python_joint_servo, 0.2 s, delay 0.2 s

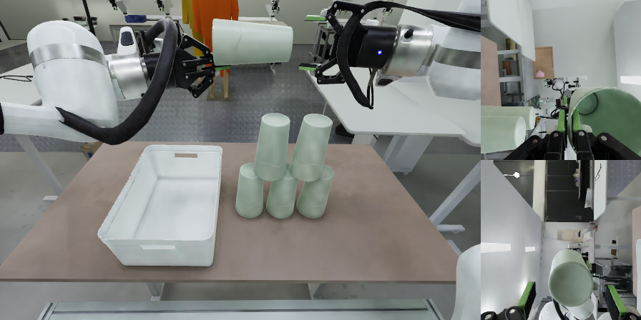R joints 84 -58 -43 -142 59 171 -4, 450 -126 472, 36 93 -2, -1 -2 -100, 83. L joints -59 -30 27 -137 -110 143 40, 453 42 429, 34 -94 5, 0 6 100, 6. Camera -79 11 576, 78 -2 -63, -1 -100 2
right.servo_j([1.459, -1.020, -0.744, -2.485, 1.038, 2.983, -0.067])
right.gripper.move(0.083)
left.servo_j([-1.030, -0.521, 0.476, -2.396, -1.917, 2.493, 0.692])
left.gripper.move(0.006)

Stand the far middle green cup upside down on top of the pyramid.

right.servo_j([1.480, -1.028, -0.760, -2.475, 1.051, 2.982, -0.092])
left.servo_j([-1.032, -0.529, 0.472, -2.398, -1.931, 2.491, 0.704])
left.gripper.move(0.000)
